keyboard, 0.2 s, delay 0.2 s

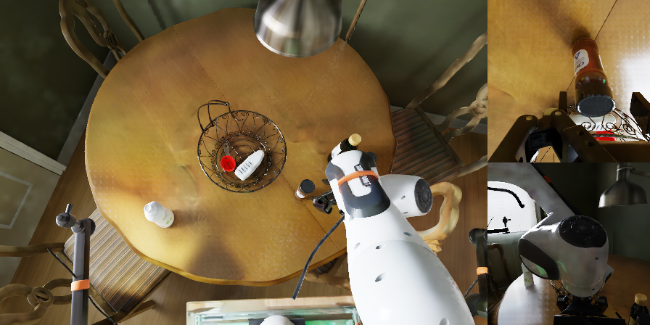R 231 859 212, -35 90 25, -60 -1 -80, 64. Camera 1004, 0 94 33, 100 0 0

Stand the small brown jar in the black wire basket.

-
